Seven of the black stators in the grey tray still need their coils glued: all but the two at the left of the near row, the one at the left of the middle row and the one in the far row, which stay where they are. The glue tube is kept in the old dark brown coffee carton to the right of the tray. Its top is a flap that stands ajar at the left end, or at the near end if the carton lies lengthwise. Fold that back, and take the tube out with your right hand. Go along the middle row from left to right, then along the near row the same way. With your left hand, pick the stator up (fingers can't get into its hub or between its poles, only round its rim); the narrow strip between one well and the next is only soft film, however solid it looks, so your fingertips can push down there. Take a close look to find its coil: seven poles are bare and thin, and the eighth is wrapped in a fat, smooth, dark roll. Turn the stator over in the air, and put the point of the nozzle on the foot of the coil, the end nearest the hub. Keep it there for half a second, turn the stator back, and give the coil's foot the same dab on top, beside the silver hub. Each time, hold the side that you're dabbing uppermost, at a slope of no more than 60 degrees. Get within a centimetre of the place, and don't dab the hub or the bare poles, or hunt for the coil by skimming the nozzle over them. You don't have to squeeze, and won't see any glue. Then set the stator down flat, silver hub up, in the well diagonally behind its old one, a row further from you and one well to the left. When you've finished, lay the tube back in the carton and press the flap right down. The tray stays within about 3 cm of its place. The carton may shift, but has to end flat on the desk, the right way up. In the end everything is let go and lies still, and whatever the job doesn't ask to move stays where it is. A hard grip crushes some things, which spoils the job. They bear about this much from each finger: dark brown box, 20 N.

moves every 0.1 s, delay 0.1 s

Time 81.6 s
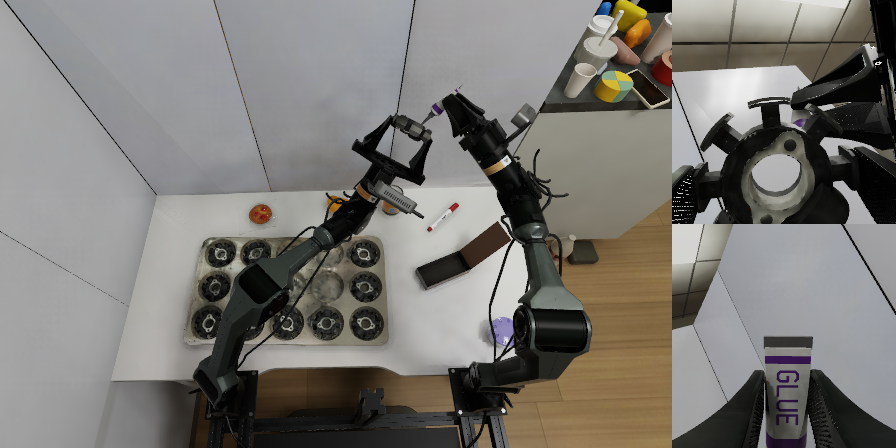C560 R551618385438450560543542580023 L536632379546423544588539474083

R501480500515510490490 L493506509483499512490
R499489500513511490490 L490511506480499513490
R496494499512511490490 L488514504480499513490
R492498494510510490490 L486518500480499512490
R490499489510510490490 L485522497480500512490
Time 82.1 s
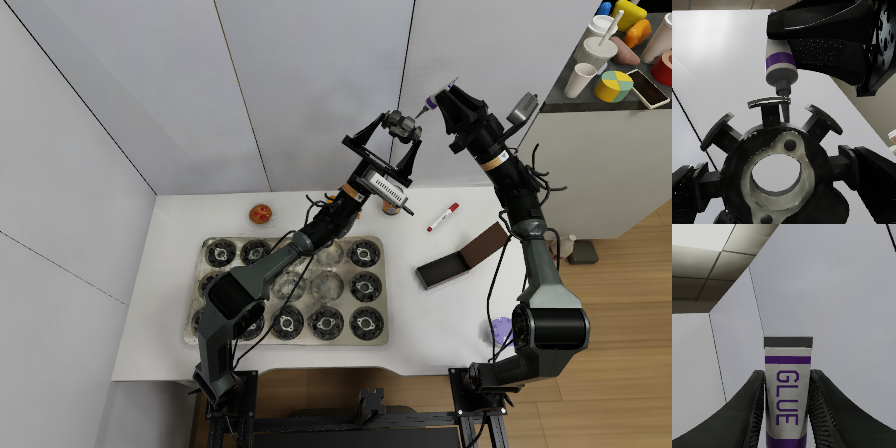C560 R546613380435446554552520583023 L531635382557447563582545465083

R487504485508509490490 L483526493479500512490
R486509484507508491490 L482529490479500512490
R485514484505507491490 L481530487481501511490
R485516485504507491490 L481530484482501511490
R484518486503506492490 L482530483484501510490
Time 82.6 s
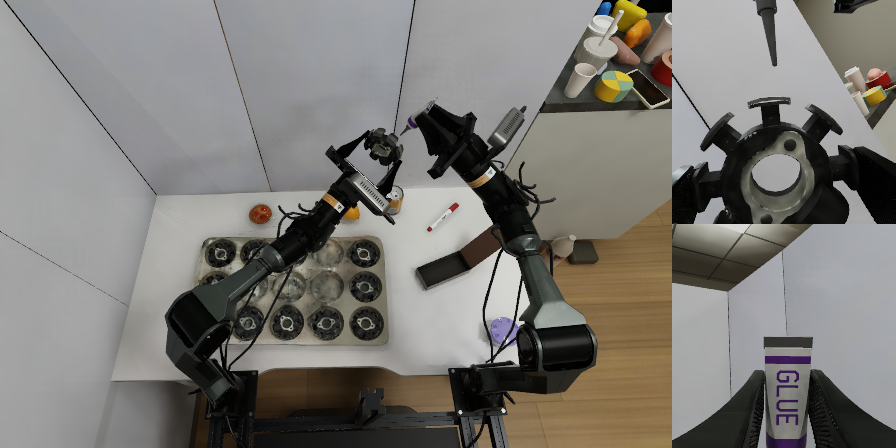C560 R535616368429448548554505584023 L523647377563478574574546451083

R484519487502505492490 L482530482485501509490
R484522489501504492490 L483529482486501508490
R485523490501504492490 L483529481486501507490
R485525491500504492490 L483528481487501506490
R484526492500503492490 L484527481488501506490
